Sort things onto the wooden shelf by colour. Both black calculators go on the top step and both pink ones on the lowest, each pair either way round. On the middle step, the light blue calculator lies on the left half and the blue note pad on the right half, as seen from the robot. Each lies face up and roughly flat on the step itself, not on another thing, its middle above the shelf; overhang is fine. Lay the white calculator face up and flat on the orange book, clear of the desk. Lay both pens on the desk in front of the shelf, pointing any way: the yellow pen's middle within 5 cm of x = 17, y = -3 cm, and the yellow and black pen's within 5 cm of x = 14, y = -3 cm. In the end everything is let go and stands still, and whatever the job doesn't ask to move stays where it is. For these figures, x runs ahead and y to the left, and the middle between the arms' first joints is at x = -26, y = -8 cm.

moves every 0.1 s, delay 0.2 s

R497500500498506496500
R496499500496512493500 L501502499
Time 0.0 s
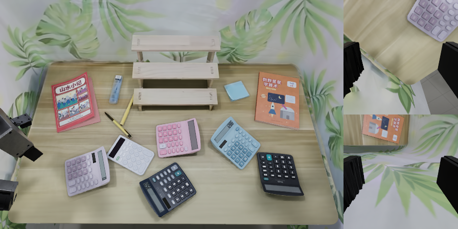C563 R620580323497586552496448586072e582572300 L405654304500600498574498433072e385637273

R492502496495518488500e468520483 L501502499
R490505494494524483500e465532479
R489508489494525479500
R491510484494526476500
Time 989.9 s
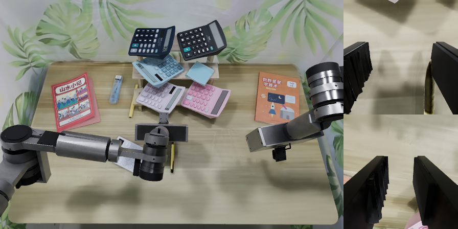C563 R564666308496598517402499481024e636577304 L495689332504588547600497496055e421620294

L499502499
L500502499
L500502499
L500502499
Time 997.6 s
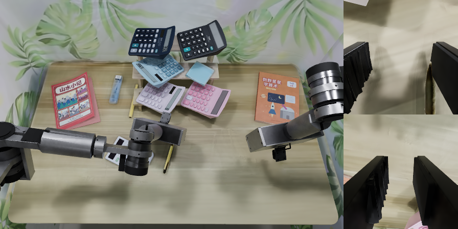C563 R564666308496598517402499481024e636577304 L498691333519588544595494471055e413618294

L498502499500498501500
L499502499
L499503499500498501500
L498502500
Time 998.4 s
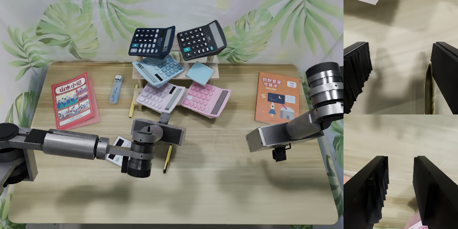C563 R564666308496598517402499481024e636577304 L497691333515588546597496475055e414619294

L499502499500497500500
L499502499500497500500
L499502499500496500500
L499502499499496499500
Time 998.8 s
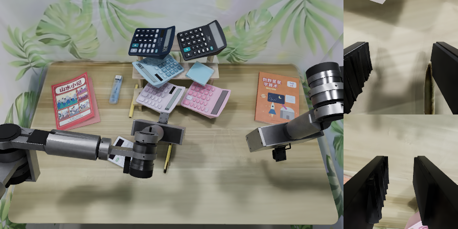C563 R564666308496598517402499481024e636577304 L496691333513588546598497479055e415620294

L500502498499496499500
L499502499500497500500
L500502499
L500502499
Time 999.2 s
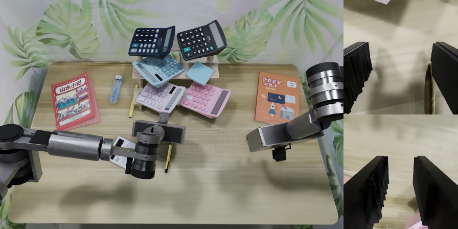C563 R564666308496598517402499481024e636577304 L496690333511588547598497482055e416620294

L499502499
L499502499
L500502499
L499502499
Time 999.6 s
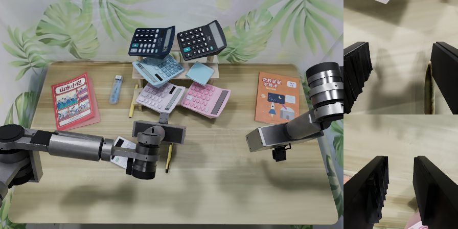C563 R564666308496598517402499481024e636577304 L496690333511588547599497483055e417620294

L499502499
L500502499
L499502499
L499502499
L500502499
L500502499
L499503499
L499503499
L499502500
L499501499500498500500
L499501498500497500500
L500501499500497499500
L500501499501497499500
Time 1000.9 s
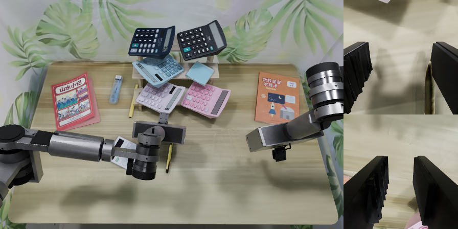C563 R564666308496598517402499481024e636577304 L495690333510587548599497484055e417620294

L499501498501496500500
L499501498501496500500
L500501498501496499500
L500501498500496499500
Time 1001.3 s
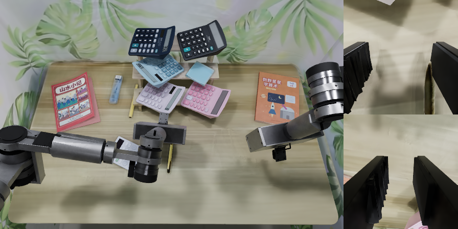C563 R564666308496598517402499481024e636577304 L495690333508586550599497488055e418621293

L498506496500496500500e503504498
L501502498501497499500
L500513494500495500500e507508495
L499503498501497501500
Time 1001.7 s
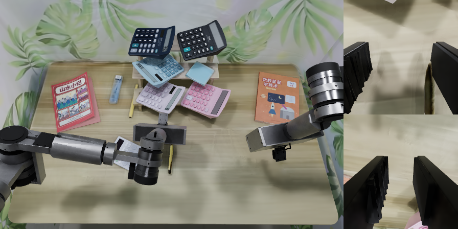C563 R564666308496598517402499481024e636577304 L495689333507586551600496492055e418621293

L501516491499495501500e509509494
L500500500500500500500
L500500500500500500500
L499496503
